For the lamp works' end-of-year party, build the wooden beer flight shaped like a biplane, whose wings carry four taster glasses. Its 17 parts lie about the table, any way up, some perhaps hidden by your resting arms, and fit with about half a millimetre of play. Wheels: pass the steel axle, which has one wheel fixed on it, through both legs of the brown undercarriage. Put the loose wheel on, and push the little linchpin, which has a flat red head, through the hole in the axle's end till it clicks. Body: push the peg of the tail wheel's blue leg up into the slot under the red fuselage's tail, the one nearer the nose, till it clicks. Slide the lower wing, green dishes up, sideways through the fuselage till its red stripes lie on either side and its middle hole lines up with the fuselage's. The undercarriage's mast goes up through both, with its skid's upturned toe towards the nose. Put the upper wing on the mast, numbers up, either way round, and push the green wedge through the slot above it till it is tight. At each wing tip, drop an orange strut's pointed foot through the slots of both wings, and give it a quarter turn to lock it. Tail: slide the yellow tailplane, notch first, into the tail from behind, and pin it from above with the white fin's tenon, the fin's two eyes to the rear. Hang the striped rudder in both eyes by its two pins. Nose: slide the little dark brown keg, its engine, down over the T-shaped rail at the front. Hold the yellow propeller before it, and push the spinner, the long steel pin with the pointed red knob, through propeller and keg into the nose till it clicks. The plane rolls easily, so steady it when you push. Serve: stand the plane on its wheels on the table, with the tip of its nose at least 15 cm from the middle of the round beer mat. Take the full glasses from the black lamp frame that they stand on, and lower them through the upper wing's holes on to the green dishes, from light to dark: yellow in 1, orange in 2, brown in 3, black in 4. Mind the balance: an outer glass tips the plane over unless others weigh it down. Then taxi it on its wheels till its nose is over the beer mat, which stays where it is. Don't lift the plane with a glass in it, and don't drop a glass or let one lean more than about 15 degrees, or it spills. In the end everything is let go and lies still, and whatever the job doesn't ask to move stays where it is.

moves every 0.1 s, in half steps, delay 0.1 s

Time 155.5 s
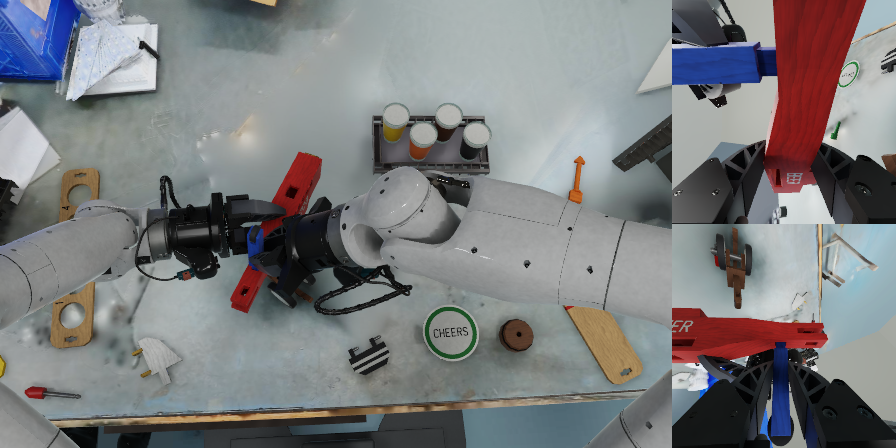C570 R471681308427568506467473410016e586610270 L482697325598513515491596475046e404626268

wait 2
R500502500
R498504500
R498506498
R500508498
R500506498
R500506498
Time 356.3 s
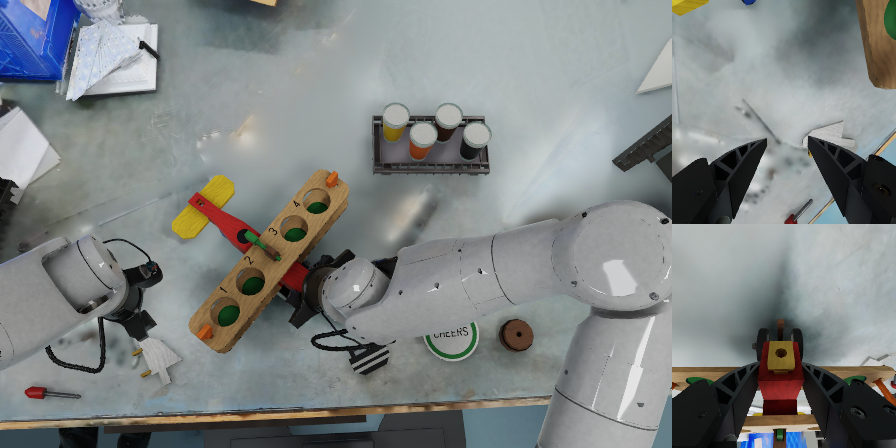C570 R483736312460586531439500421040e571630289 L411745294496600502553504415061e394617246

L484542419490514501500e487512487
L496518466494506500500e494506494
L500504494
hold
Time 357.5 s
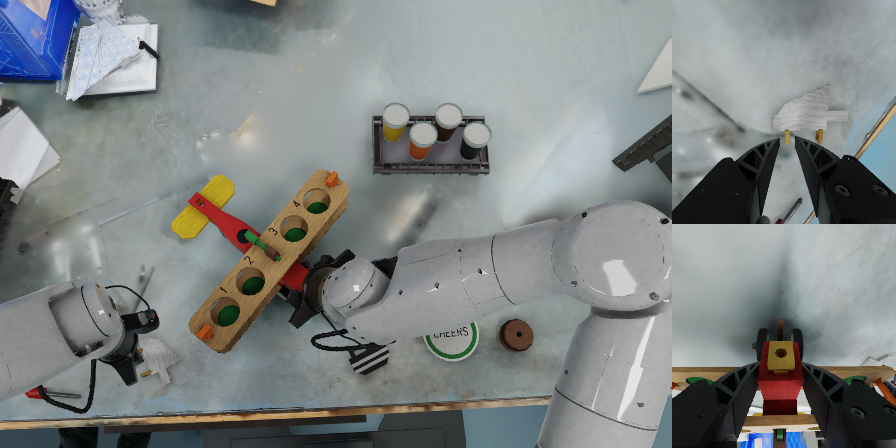C570 R483736312460586531439500421040e571630289 L409755284496600498547500412029e391622246

L500518498
L500512498
L500508500
L500506500
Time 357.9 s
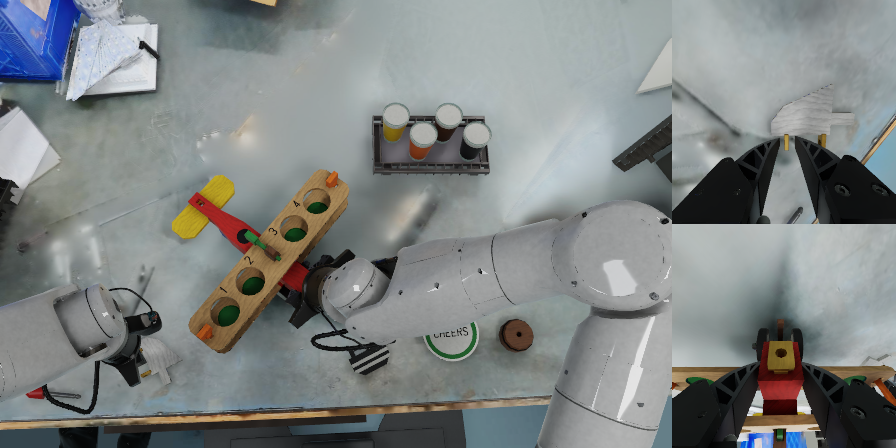C570 R483736312460586531439500421040e571630289 L409757284496600497547499412029e390625247

L500504502
L500504502
hold
hold
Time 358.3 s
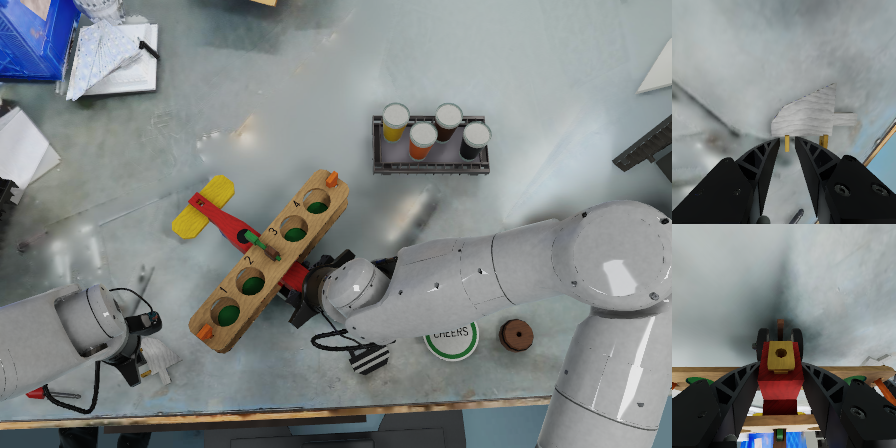C570 R483736312460586531439500421040e571630289 L409758284496600497547499412029e390625248

L502502502502502500472
L502502502502502500472
L502500498500500500486
hold
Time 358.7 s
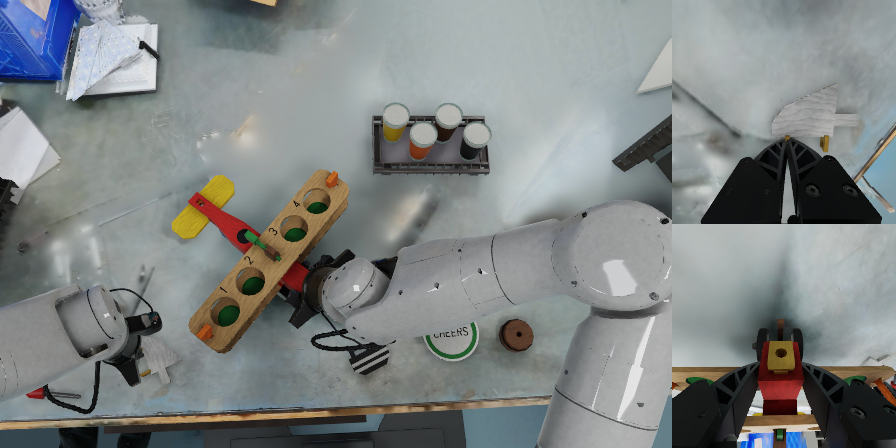C570 R483736312460586531439500421040e571630289 L409758284496600498547500412005e390625248

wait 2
L502492498
L502484498
L500478500
L498476502
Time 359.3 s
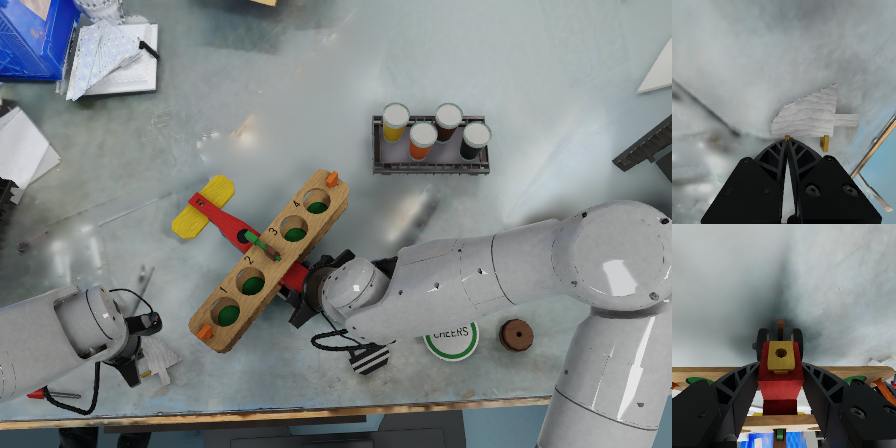C570 R483736312460586531439500421040e571630289 L409756284496600498547500412005e391623246

L498476502
L498478502
L498486502
L498494502
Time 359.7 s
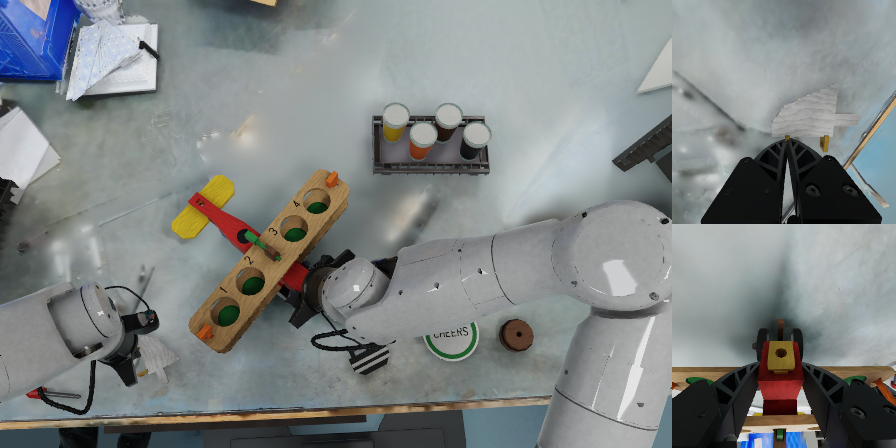C570 R483736312460586531439500421040e571630289 L409752284496600498547500412005e391621245

hold
hold
L504464560516508503496e508484499
L525374686551528514496e527452490
L553284772579544521496e541428481
